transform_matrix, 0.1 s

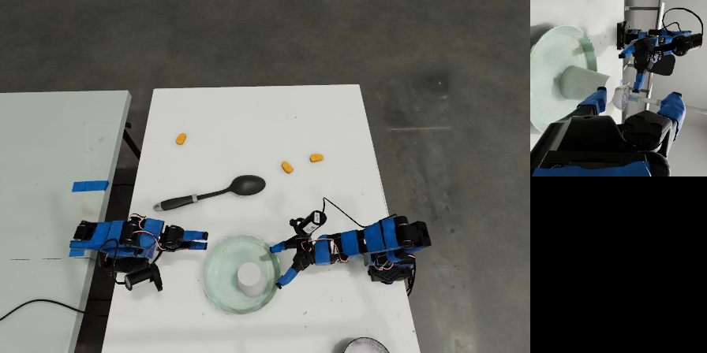R -21 -45 114, -5 93 -35, 96 -6 -28, 80. L -8 123 153, -4 -94 -33, 3 -33 94, 64. Camera -198 -32 844, 47 2 -88, 4 -100 -1
right matrix: 0.286 0.957 -0.048 -0.021 0.352 -0.058 0.934 -0.045 0.891 -0.285 -0.353 0.114; gripper: 0.080
left matrix: 0.999 0.027 -0.039 -0.008 -0.028 -0.327 -0.945 0.123 -0.038 0.945 -0.326 0.153; gripper: 0.064

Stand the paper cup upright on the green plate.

right matrix: 0.154 0.986 -0.060 -0.028 0.393 -0.006 0.920 -0.045 0.907 -0.165 -0.388 0.113
left matrix: 0.999 0.027 -0.037 -0.007 -0.027 -0.327 -0.945 0.123 -0.038 0.945 -0.326 0.153; gripper: 0.063
